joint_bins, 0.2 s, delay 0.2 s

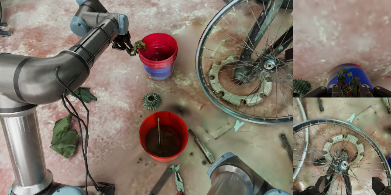R joints 44 -127 110 -95 -71 -40, 373 -377 432, 48 -2 -88, 3 100 -1, 88. L joints 79 -52 71 -108 -120 102, 717 178 143, -11 -48 -87, 93 -36 9, 25. Camera 5 15 882, 49 8 -87, 2 -100 -8

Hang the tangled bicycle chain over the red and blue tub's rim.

128 128 128 128 128 128 255 128 128 128 127 128 128 1
